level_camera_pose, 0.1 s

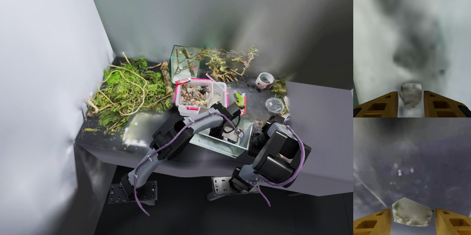R 369 874 290, -7 100 2, -28 0 -96, 37. L 206 861 348, 16 99 -2, -35 3 -94, 21. Camera 891, 0 88 47, 100 0 0
R592718322493600502472500404037 L551715337516599498465503406021

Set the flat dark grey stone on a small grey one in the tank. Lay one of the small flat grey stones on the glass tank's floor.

R592718322493600502472500404034 L552717337515599498465503406016
